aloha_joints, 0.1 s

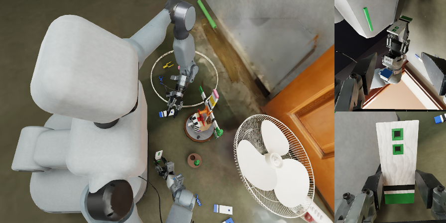R joints 150 -46 114 81 34 14 -50, 108 -16 133, -46 77 -44, 88 33 -35, 41. L joints -25 -39 135 -84 88 18 -66, 190 200 255, -36 -85 -39, 64 8 -77, 58. Camera 159 -190 1290, 1 38 -93, 100 -3 0
[-0.429, -0.681, 2.352, -1.463, 1.533, 0.312, -1.155, 0.57, 2.613, -0.799, 1.982, 1.422, 0.587, 0.246, -0.871, 0.41]

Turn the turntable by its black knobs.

[-0.400, -0.673, 2.332, -1.474, 1.559, 0.322, -1.051, 0.58, 2.613, -0.799, 1.982, 1.422, 0.586, 0.246, -0.871, 0.00]
